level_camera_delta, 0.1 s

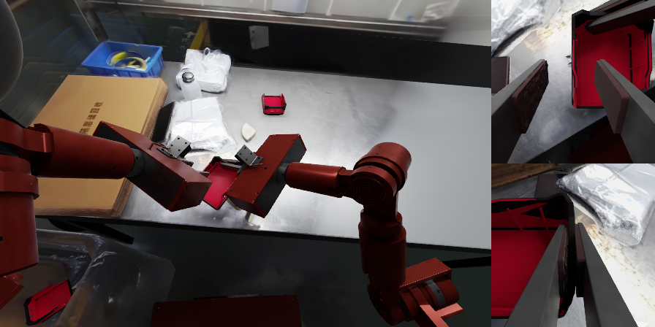R -28 398 240, -64 61 46, 56 -4 83, 4. L -89 364 202, 28 86 42, 83 1 -56, 37. Camera 512, 4 85 52, 100 -5 0

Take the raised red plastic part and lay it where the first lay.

R500500500500500500496 L500508501500500500495
